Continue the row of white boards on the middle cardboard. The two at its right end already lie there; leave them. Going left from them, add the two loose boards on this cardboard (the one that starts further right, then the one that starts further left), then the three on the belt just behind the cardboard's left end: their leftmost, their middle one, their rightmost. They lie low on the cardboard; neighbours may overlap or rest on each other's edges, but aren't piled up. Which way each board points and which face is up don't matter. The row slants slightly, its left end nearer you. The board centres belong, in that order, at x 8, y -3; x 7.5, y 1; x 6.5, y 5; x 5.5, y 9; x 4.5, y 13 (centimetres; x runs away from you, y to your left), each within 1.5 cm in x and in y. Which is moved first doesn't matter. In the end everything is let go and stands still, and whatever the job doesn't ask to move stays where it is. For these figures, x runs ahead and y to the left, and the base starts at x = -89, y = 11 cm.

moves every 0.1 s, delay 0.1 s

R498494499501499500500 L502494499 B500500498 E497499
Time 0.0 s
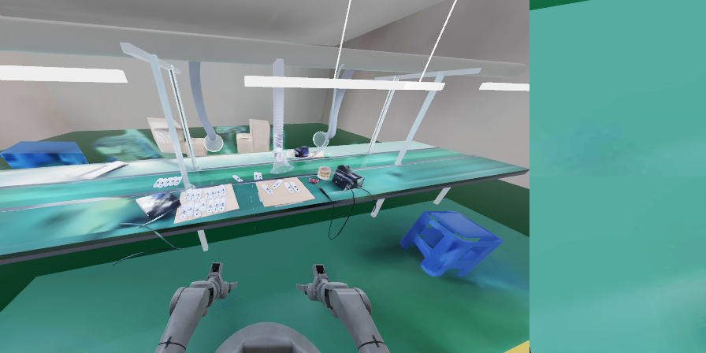C530 R562723350498587549600501502119e556615233 L453720350500587550600500501119e442615231 E500530

R496486499502499500500 L503487498502500500500
R490470496504497501500 L508471495505500500488
R487457494507495501500 L511458492507500500488
R484445491509494501500 L514446488508500500482
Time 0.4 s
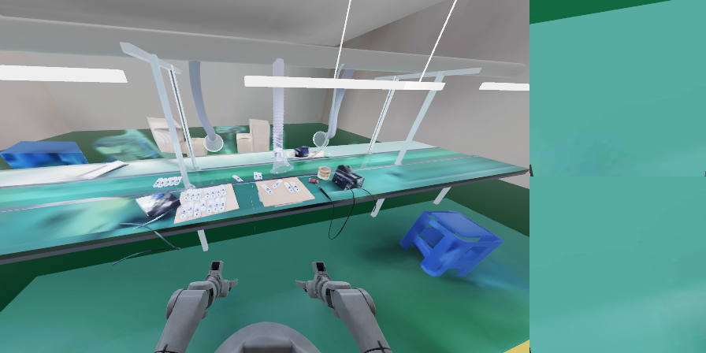C530 R559710351496583555600502505119e557614227 L456708350500583556600499501106e443614225 E500530

R482439489509493501500 L515439486509500501489
R481436490509493501500 L516436486510499501482
R482436490510493501500 L516436485510499500488
R481435490510493501500 L515436486510500500482
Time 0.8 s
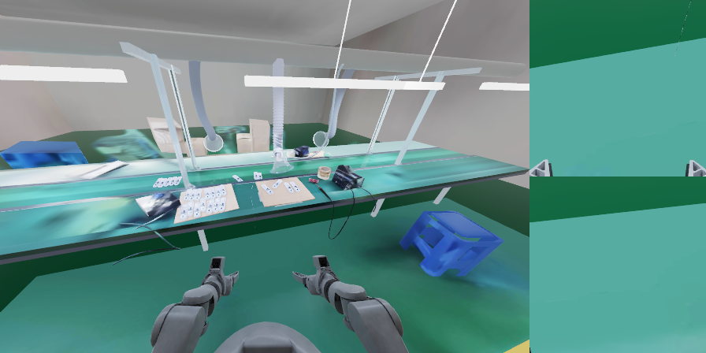C530 R552684349489574566599502515119e560610213 L463683346500575567600500501082e447609210 E500530

R481435491510492501500 L514435488510500500489
R480435491510492502500 L514435488510499500482
R480435491510493502500 L514434488510499500488
R482441492509494501500 L512441489509500501485
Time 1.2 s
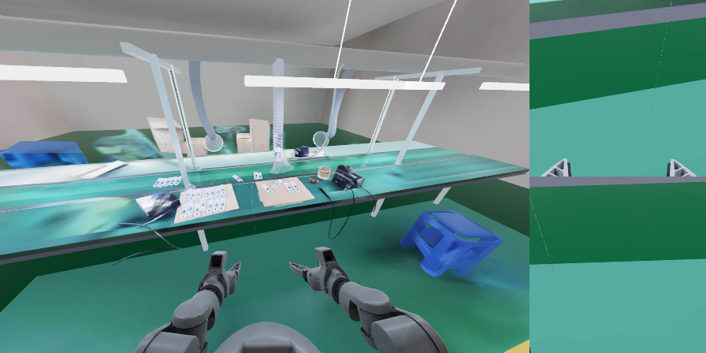C530 R545657347480563575597502524119e565606203 L470656342500564577600499501057e448603198 E500530

R483447493508494501500 L510448491508500501492
R488464495505496501500 L506465493506500500492
R493478496503497500500 L503478496504499500500
R496491497 L501490498
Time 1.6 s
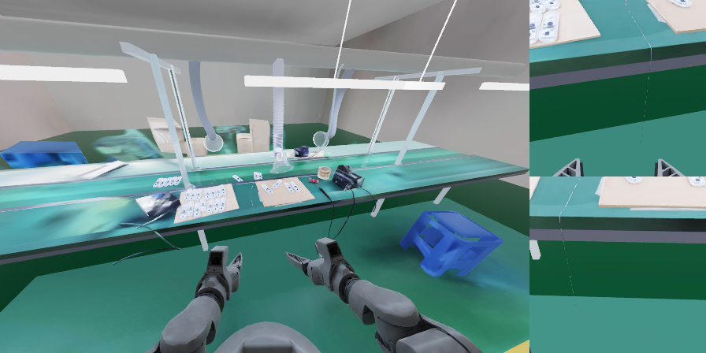C530 R540640346475556579595500530119e568603198 L474641339499557582600500501046e447599192 E500530

R498499497 L499496499
R499502497 L498498500
R499501498 L498498500
hold
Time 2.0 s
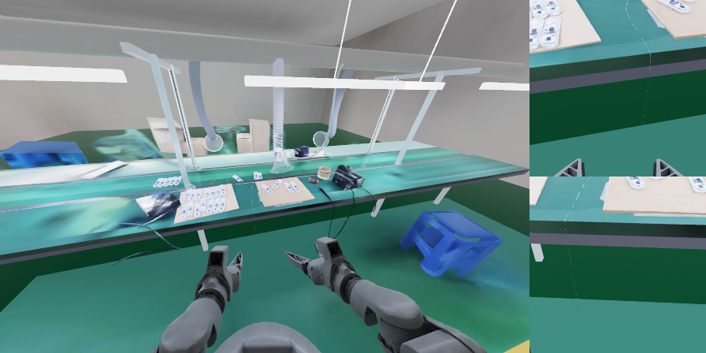C530 R540640345475556579595500531119e569603198 L474640339499557582600500501046e448599192 E500530

hold
B505498499
B509496500
B514494500
B518493500
B520491500
B521491500
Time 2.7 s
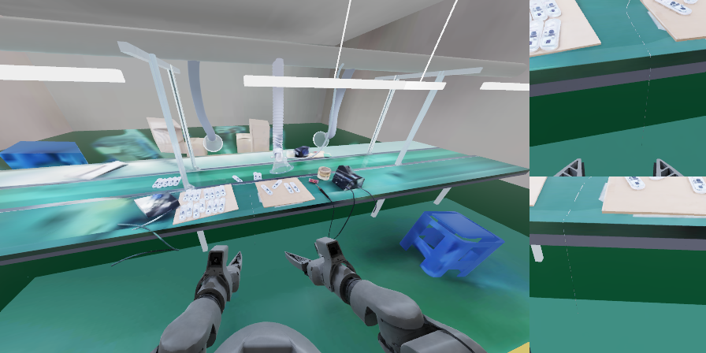C530 R540640346474556579595500531119e569603199 L474640340499557582600500502046e448599193 E500530

B521491500
B522491500
B522491500
B522490500
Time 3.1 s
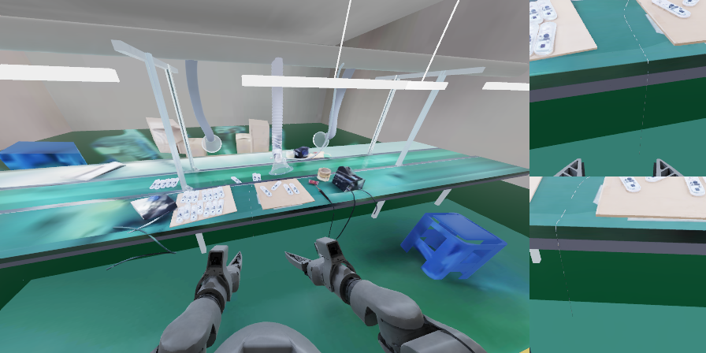C529 R538637349474556579595500531119e568600202 L472637343499557582600500502046e446596195 E500530

B522490500
B521490500
B521490500
B521490500
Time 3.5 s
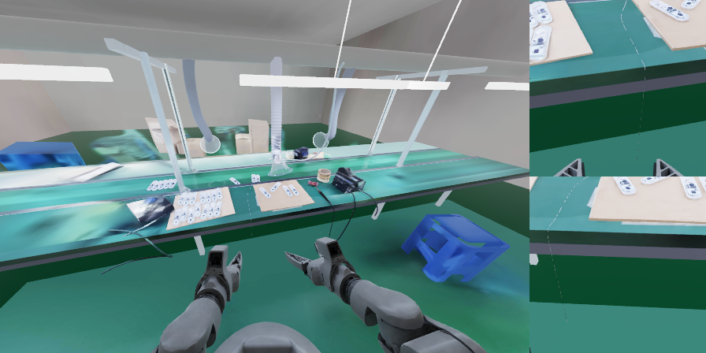C530 R533636345474556579595500531119e563599198 L467635339499557582600500502046e441594191 E500530

B521491500
B521491500
B521491500
B521491500
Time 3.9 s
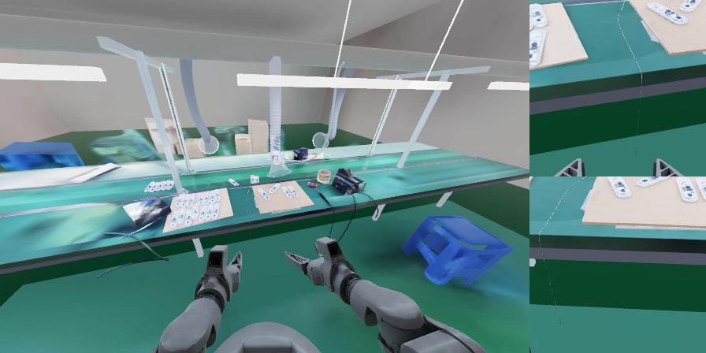C529 R539635343475556579595500531119e568598196 L473635338499557582600500501046e446593190 E500530

B522490500
B522490500
B522490500
B522490500
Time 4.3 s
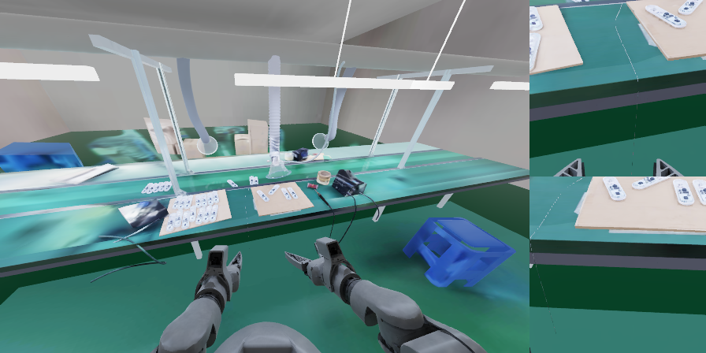C530 R536636343475556579595500530119e564599196 L470635338499557582600500501046e443594190 E500530

B521490500
B521491500
B521491500
B521491500
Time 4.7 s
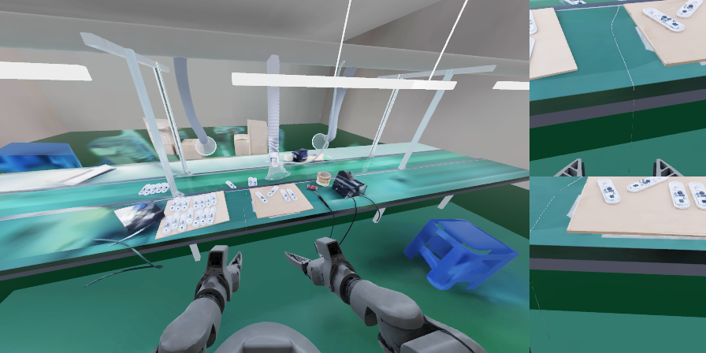C529 R536638344475556579595500530119e564601197 L470638339500557582600500500046e442597192 E500530

B521491500
B522490500
B522490500
B522490500
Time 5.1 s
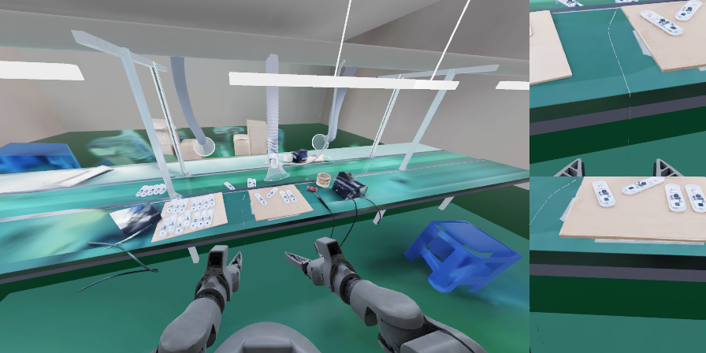C530 R537635344475556579595500531119e566598197 L471634339499557582600500501046e445593191 E500530

B522490500
B521490500
B521491500
B521491500
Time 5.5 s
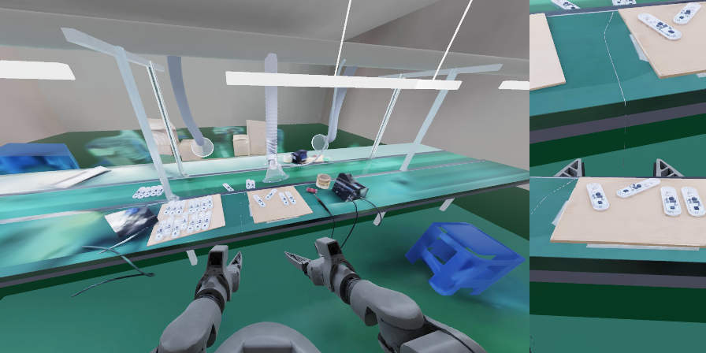C530 R533638342475556579595500531119e561601195 L466638337499557582600500501046e440597189 E500530

B521491500
B521491500
B522490500
B522490500
